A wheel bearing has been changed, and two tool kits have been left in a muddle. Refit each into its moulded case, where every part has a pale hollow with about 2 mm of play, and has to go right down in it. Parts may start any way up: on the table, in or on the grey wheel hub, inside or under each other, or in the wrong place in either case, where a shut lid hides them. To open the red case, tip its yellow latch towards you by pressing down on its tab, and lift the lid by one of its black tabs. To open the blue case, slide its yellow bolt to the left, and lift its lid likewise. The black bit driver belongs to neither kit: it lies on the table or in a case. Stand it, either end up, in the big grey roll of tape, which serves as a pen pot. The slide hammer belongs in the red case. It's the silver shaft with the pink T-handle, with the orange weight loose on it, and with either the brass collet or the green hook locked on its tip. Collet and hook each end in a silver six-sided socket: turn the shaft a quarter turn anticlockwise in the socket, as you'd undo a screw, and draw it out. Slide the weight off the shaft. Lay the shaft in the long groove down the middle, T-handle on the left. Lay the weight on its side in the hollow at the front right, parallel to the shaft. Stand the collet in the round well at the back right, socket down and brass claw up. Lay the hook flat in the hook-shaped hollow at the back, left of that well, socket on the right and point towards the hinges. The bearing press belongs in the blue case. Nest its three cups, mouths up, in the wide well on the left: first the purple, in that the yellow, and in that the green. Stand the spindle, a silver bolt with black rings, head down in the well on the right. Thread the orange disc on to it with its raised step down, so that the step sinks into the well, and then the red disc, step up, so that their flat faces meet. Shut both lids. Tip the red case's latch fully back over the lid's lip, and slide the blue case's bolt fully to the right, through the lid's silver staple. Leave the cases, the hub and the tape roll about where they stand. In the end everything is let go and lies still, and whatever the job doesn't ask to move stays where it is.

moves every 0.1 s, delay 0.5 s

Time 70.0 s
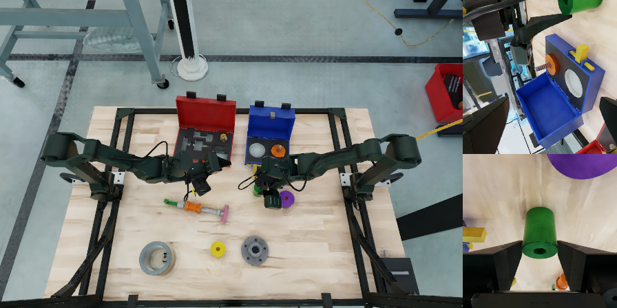C564 R525743332450587500500500400040 L495719345587540529457590504071

R509476498499496501505 L503497498446486499500
R517480495498491502505 L503497498447486500500
R535496491497480505513 L502497498447486503505
R550509488496473509511 L502498498447486505505
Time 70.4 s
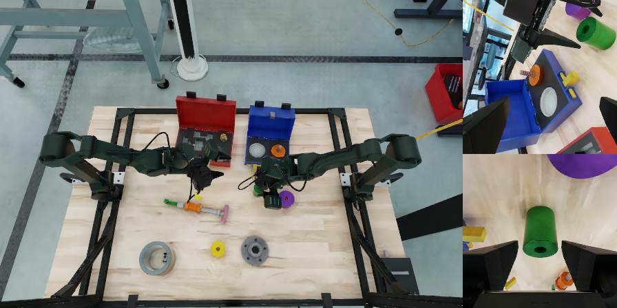C564 R525741332450587500500500400051 L496718344588546511473568432071

R553515487497472512516 L503497498447486506500
R550513487498474515510 L503498498447485508500
R536510491500482512509 L503497497447485510500
R523506494500488509500 L502497497448485512500
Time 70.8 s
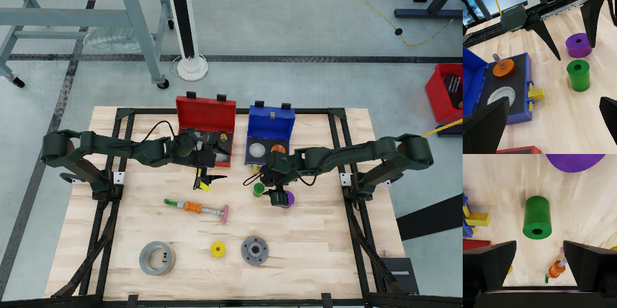C564 R531734331447585492512498401059 L497717343587549497490511401073

R509502498500495504500 L502498498448486514500
R503501499 L502497498448486515500
L502497498458489513500
L501499499469492511500
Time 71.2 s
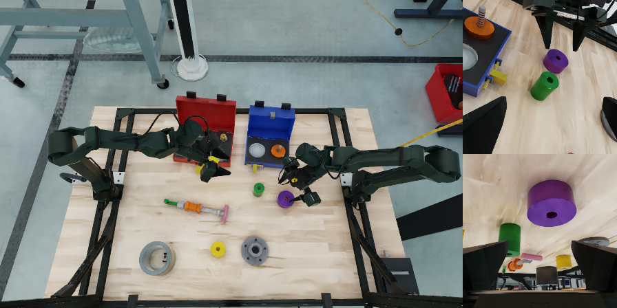C564 R551739326440573467547498412076 L498716343585549480514442420076

L501499499485496506500
L500499500495499502500
hold
hold
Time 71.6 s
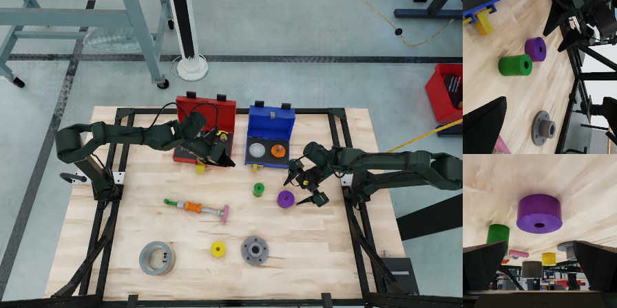C564 R553740325439571465550500413078 L498715342582545464540411480076

hold
hold
R498506499
R495513498
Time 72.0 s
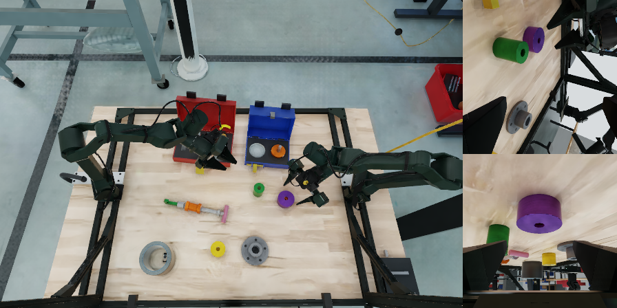C564 R553740325439571465550500413078 L498715342581544461544411492076

R494518497
R494519497
R494517497
R495515497500501501500
R497509498500501501460
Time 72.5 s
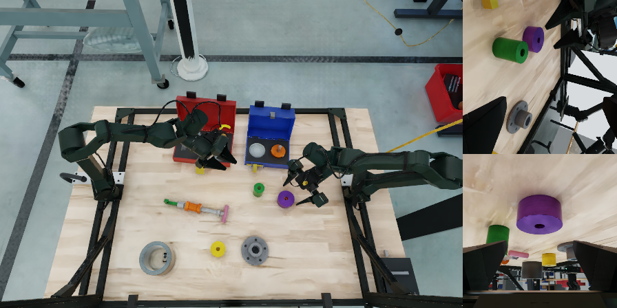C564 R552743325439571465550500413078 L499714342581544461544411492076

R500504499500500500460
R501501500500500499460
R500501500500500500460
R501501500500500500460
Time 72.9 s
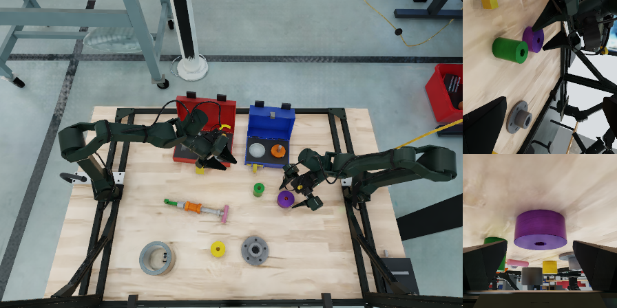C564 R550748324439571465550501413078 L499714342581544461544411492076

R501501500500500500460
hold
hold
R501493500 L512503493486496506500
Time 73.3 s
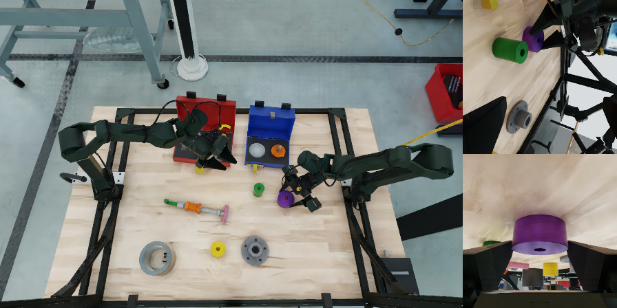C564 R549749323438571466549501413062 L499714342581544461544411492076

R502485500 L523507486472493512500
R499474500502499500490 L526507483468492514500
R498469500504498501490 L523506486473494513500
R488472502519492506490 L513502492486497507500
R478478504534485510490 L504500498495499502500
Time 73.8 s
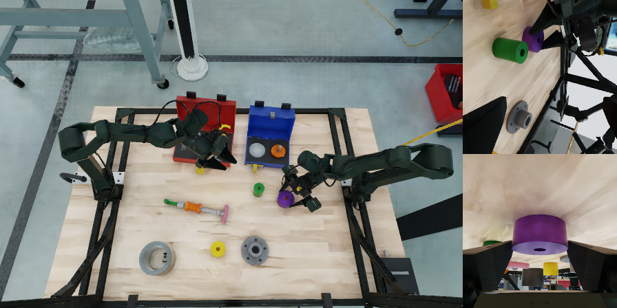C564 R550749323438571466549500413062 L500715342581544460546411496076

R472481505542482511490
R472484505543482511490
R472485505543483510490
R472485505543484509490
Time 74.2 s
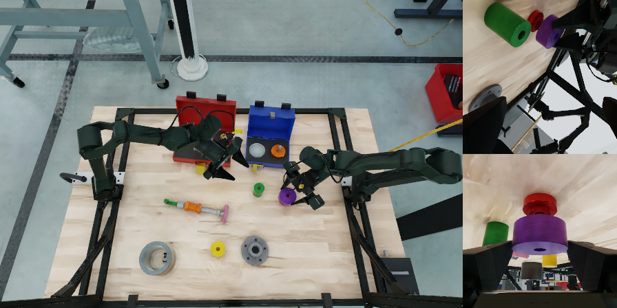C564 R548738323439573469553509416062 L509717336578541452559426533076

R471483505544485507490
R471483505544486506490
R471483505545488505490
R471483505545490504490
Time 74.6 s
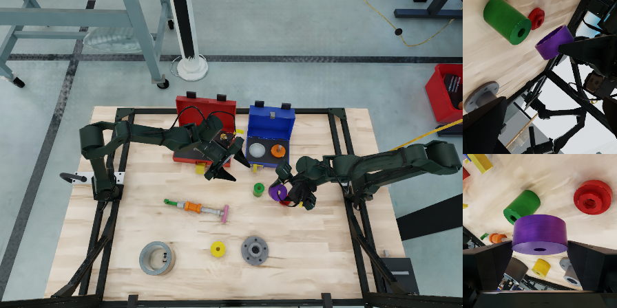C564 R536732326431572499567563461062 L509718336578540452559426533076

R476486504536493503490
R481489504526496502490
R491494502513498501490
R497497500505499500490
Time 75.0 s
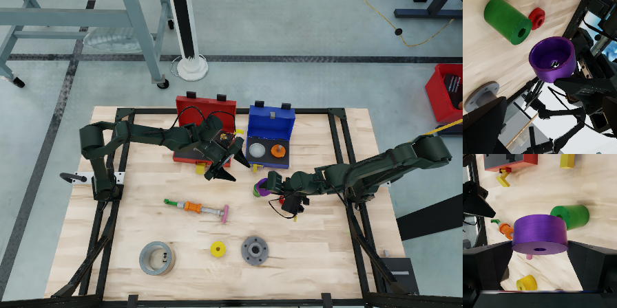C564 R525727328423561521564576513062 L509718336578540452559426533076

hold
hold
hold
hold
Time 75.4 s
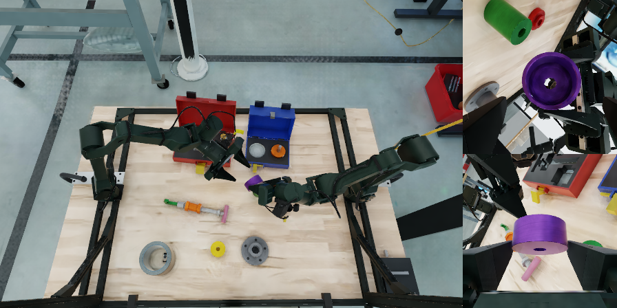C564 R517722329419547535559566547062 L509718336578540452559426533076

L507502496
L513505492501499500500
L516506489
L516507489
L515507490
L513506492
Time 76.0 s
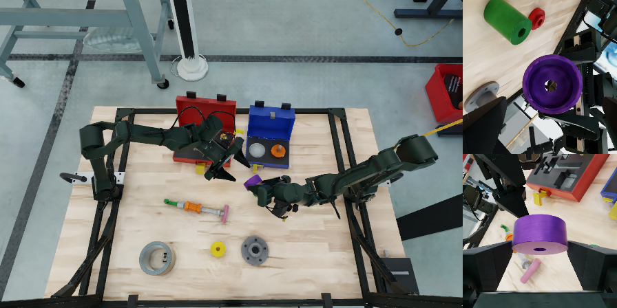C564 R517722329419547535559566548062 L510718335578541452559426532076

L508503496500500500460
L503501498500500500460
L501500499500500500460
L500500500500500500460
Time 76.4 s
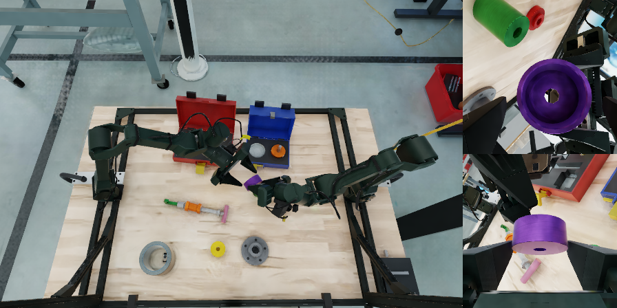C564 R517722329419547535559566548062 L516721331578541453559426532076

L500500500500500500460
L500500500500500500460
R500499500500500500517
R500500500500500500517
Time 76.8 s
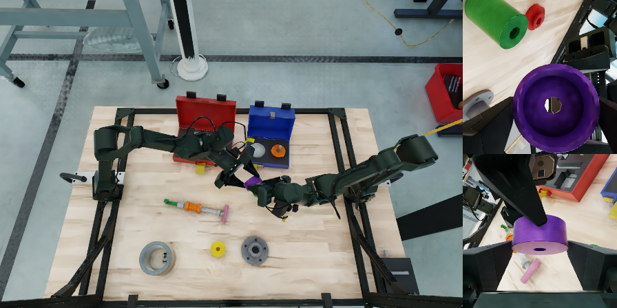C564 R517722329419547535559566548062 L518722330578541453559426532062

R500500500500500500515
hold
R511496496 L495499508504499500490
R520491492 L491498516508499500490
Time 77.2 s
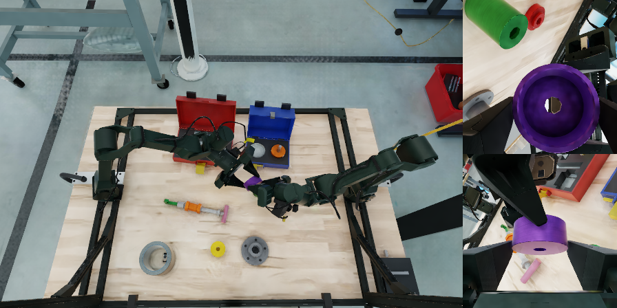C564 R517722329419547535559566548069 L518722330578541453559426532062

R522491491 L498505529524499501490
R518492493 L508512537538499502490
R510495496 L513515543545501506490
R504499499 L512516542544504509490
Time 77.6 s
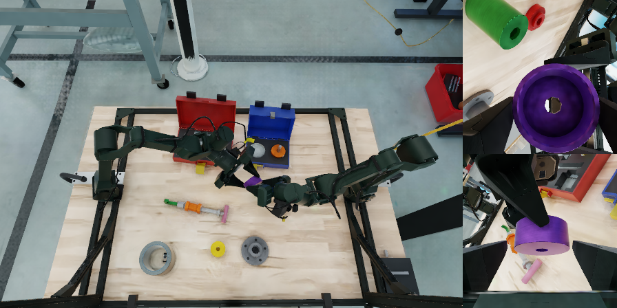C564 R518721328419547535558566548077 L517722331578542453559426532062

L511515541543508513490
L511515540542510515490
L511513540541513518490
L511514540539515521490
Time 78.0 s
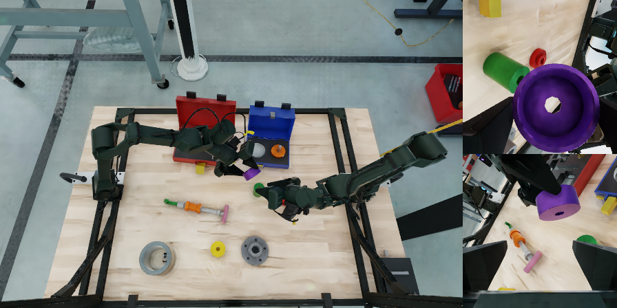C564 R525717325419547535558566548077 L518726345576561477562422497062

L510513536535516522490
L509513533531515522490
L505515520519510515490
L502516508508505507490
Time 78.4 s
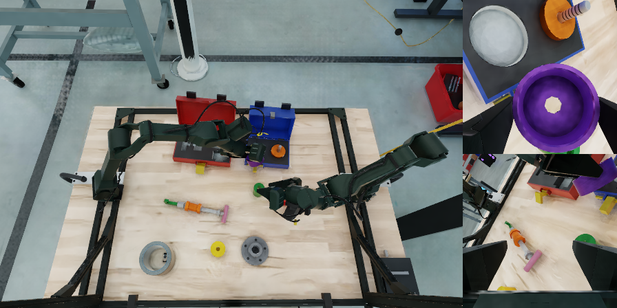C564 R525717325419547535558566548077 L523733363557582511571459443062

L501511502
L501504500
hold
hold
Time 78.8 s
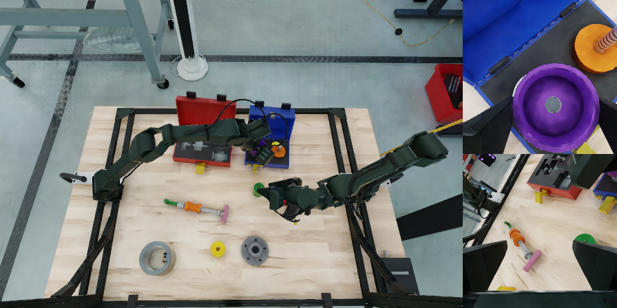C564 R525717325419547535558566548077 L525738374539586532564500423062

hold
L500500500
L500502500
L499504500
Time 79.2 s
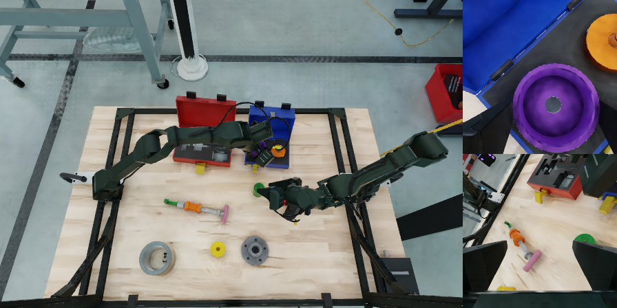C564 R525717325419547535558566548077 L525741374539587532563500423062

L499505500
L500505500
L500506500
L500507500
L500506500
L500503500
hold
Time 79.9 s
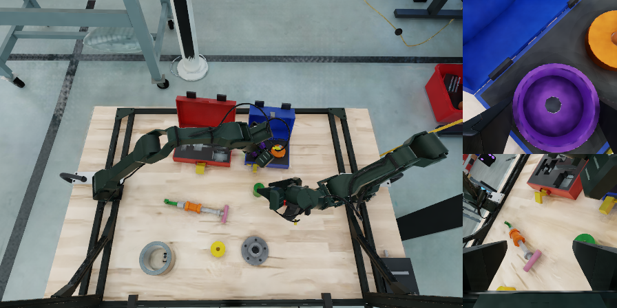C564 R525717325419547535558566548077 L525743374539587532563500423062

hold
R507508500499499492500 L499501500500500499514
R514516499500497484500 L500500500500500499513
R523526497499495475494 L500500499500500500511
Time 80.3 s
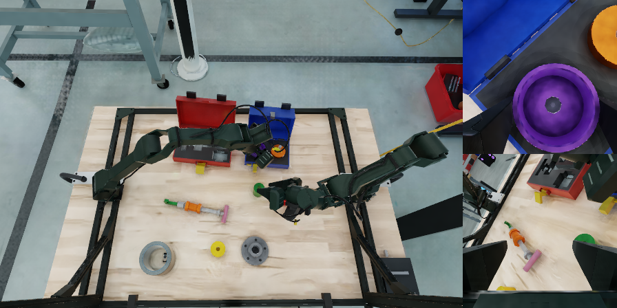C564 R525718325419547535558566548077 L525745374539587532563500423062

R528531496498494469494
R530532497497496467492 L499489500
R530532497497497467495 L499477500
R530532497496498468493 L499473500
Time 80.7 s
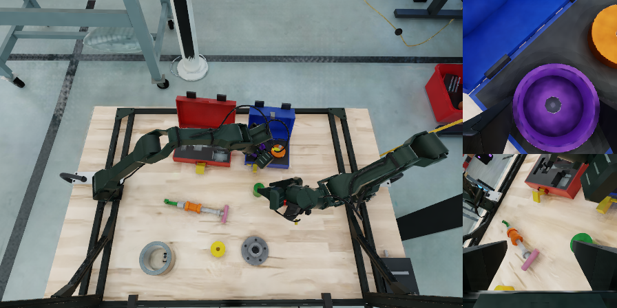C564 R530722325426559533567556549076 L526745374540586532563500423073

R529530496494500469495 L499476500
R522523497495501476500 L500487500
R516516498497501482500 L500496500
R508508499499500491500
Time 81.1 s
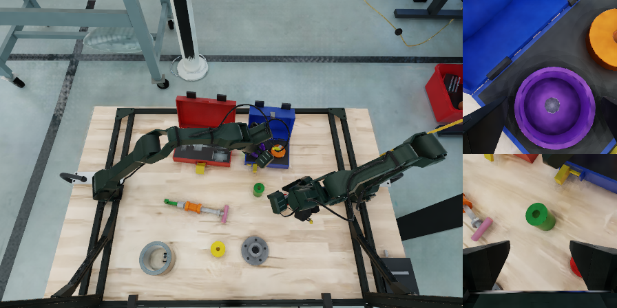C564 R542734324458586527582524551067 L525739374539586532563500423073

R503503499 L499502500
hold
hold
hold
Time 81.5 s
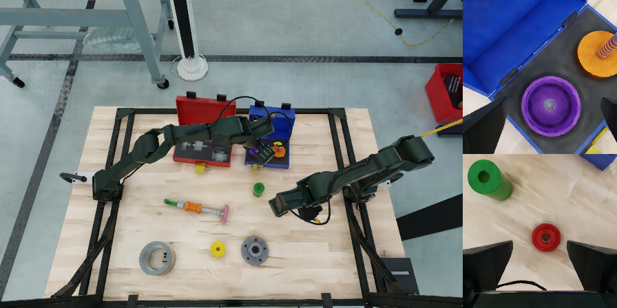C564 R550742324485596523587502549064 L526734374540586532563500423073

hold
R499507501
R498514502
R499519503
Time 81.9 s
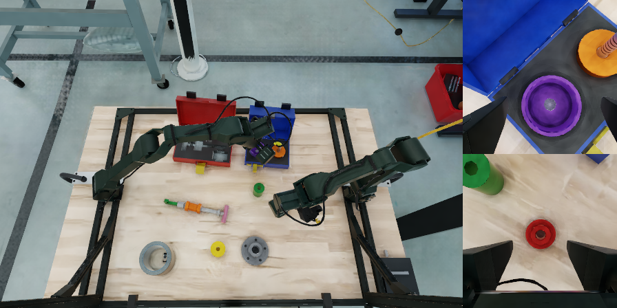C564 R551742323487597523587500549064 L525734374539586532563500423073

R498520503
R498518502
R499516502
R499509501499500500460
R499503500499500501460
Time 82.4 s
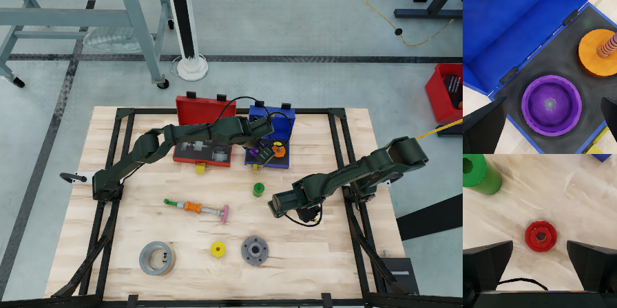C564 R550747324488597523587500549064 L525734374539586532563500423073

R500500500500500500460
R500500500500500500460
R500500500500500500460
R500500500500500500460
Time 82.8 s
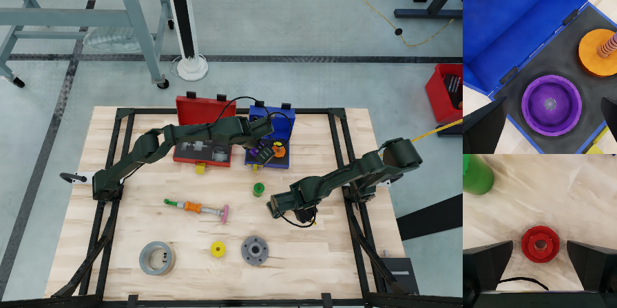C564 R550753325487597523587500549051 L525734374539586532563500423073

hold
R500492500 L489498495500502500500
R500484500 L476497491500504500500
R499477510497510503490 L459493483500507501500
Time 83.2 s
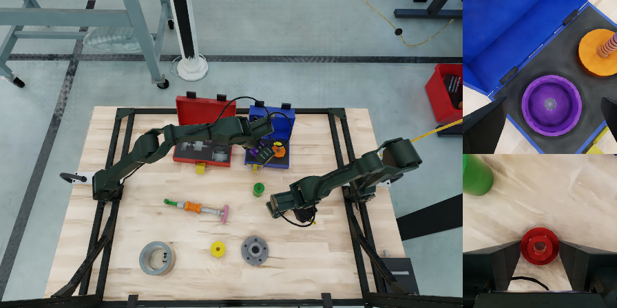C564 R550753325487597523587500549044 L525734374539586532563500423073

R501475521495519505490 L448490478500508501500
R501470537494530507490 L444489477500509501500
R501465547493536508490 L446490478500509501500
R499468556496535505490 L460493483500507500500
R497473558498531501490 L474496489500504500500
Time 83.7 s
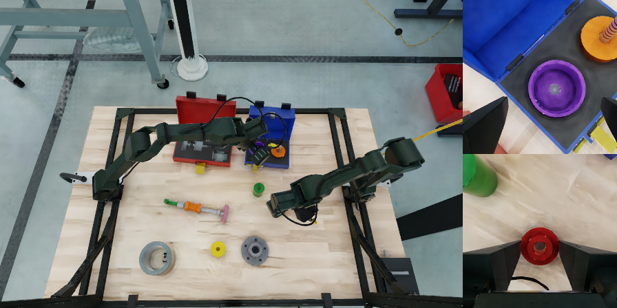C564 R550748326487597522588501547044 L516733371540586530559500420073

R495480560500525496490 L489498495
R494484561502522492490 L497498498
R495489551502517492490
R496492542501513493490
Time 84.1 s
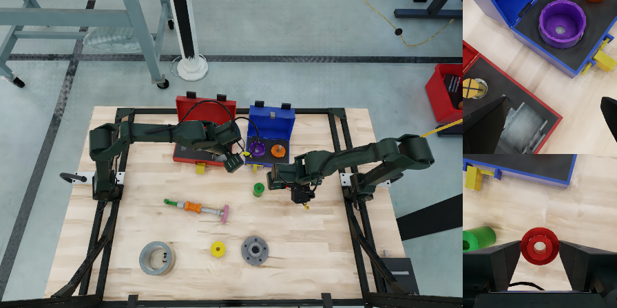C564 R549734346490597521599511497044 L495728362543587525549501413073

R497502524501507496490
R498511511501503498490
R500510501
R500503501
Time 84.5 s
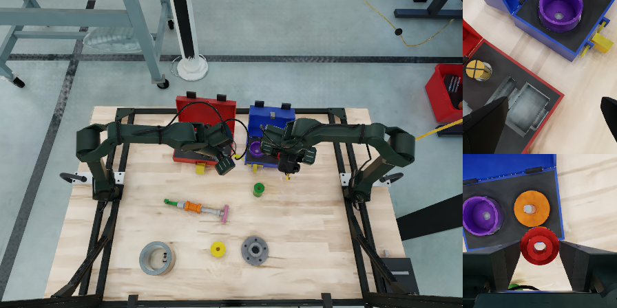C564 R547729368505597524595502470044 L493727361543587525549500413073

hold
hold
hold
hold
